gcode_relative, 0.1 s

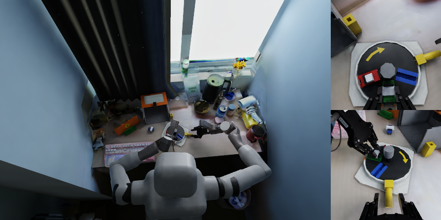R 423 -174 52, 13 81 -57, 99 -17 0, 39. L 408 -28 47, 49 -26 -83, -47 -88 0, 23. Camera -105 27 1335, 50 -1 -87, -5 -100 -2

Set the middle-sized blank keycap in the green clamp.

T1 G91 G1 X0.0 Y0.0 Z0.0 A0.0 B0.0 C0.0 S37.6
T2 G91 G1 X0.0 Y0.0 Z0.0 A0.0 B0.0 C0.0 S36.8
